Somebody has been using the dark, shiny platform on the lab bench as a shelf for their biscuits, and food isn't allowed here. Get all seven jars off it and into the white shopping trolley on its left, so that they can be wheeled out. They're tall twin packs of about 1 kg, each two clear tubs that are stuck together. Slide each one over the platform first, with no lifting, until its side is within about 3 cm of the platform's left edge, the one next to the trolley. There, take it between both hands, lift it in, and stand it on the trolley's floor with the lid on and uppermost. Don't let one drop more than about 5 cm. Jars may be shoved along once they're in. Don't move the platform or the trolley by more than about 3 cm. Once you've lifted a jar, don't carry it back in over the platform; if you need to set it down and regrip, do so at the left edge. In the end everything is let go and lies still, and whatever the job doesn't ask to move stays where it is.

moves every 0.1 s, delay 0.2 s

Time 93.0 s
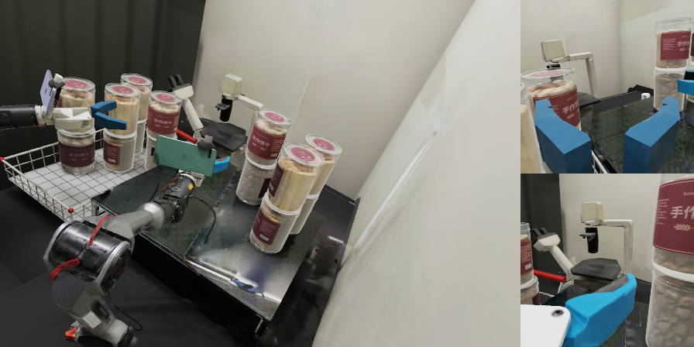C530 R492614458511495599599501489120 L425606467585490552553506415119

R546512500496509500500 L526484500495509494500
R536516502495507500500 L520486499495507494500
R537517502496507501500 L520486498494508495500
R540516502496507500500 L521486499494508495500
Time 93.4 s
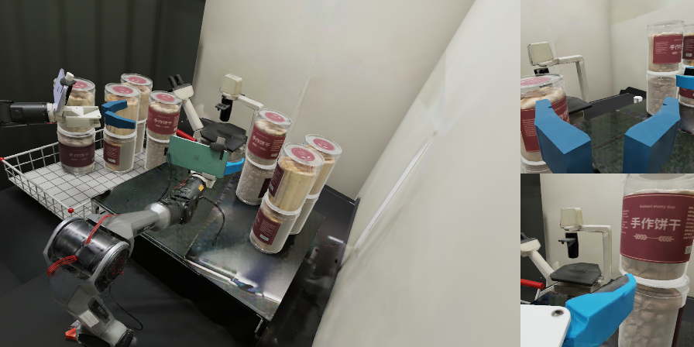C530 R504611456520493598598500480120 L432604469588489546547506412119

R545515501496508501500 L523485499494509495500
R537516502495507501500 L519488498494507494500
R532517503495506501500 L517489497494507494500
R529519503495505501500 L515489497494506495500
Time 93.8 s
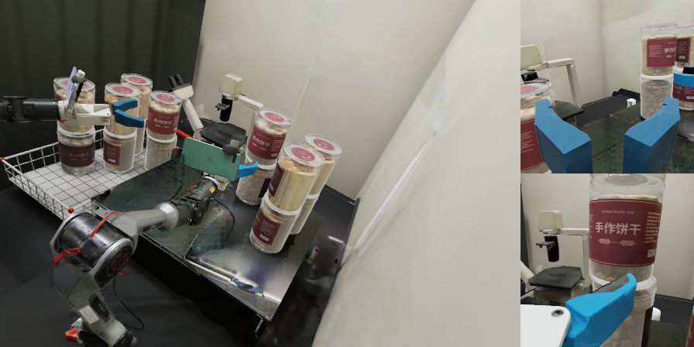C530 R515608455527491596596500473120 L438603470591490541542506409119

R529521503495505501500 L513487498494506494500
R525521503495504502500 L511487497495505495500
R522520503495503502500 L510489496494505495500
R519520503495503502500 L508490496494505495500
